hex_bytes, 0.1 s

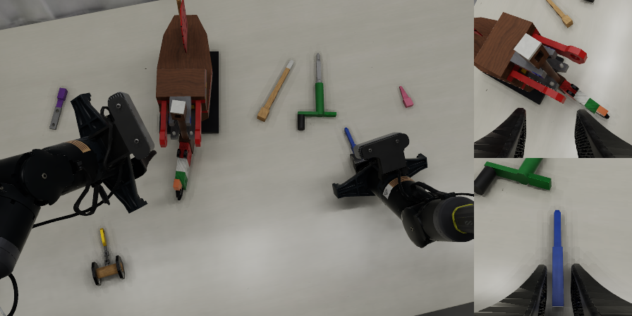R 224 889 312, -23 71 67, 94 0 33, 18. L -138 694 268, 39 77 50, 46 31 -83, 37. Camera 904, 0 94 33, 100 0 0

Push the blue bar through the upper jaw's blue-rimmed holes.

800804800800800800DC68008008008008008009E3
